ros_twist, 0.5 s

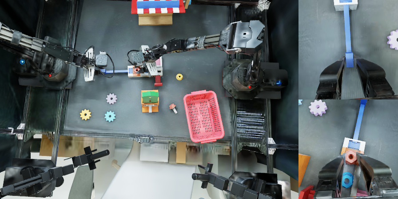R 17 60 45, -23 64 -73, 94 35 1, 21. L 1 233 41, 4 -44 -90, -100 -10 1, 16. Camera -311 -21 1048, 18 1 -98, 6 -100 0

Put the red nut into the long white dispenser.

right_twist: {linear: {x: 0.002, y: 0.000, z: 0.000}, angular: {x: 0.00, y: 0.00, z: 0.00}}
right_gripper: {position: 0.010}
left_twist: {linear: {x: -0.001, y: 0.005, z: 0.000}, angular: {x: 0.00, y: 0.00, z: 0.00}}
left_gripper: {position: 0.001}
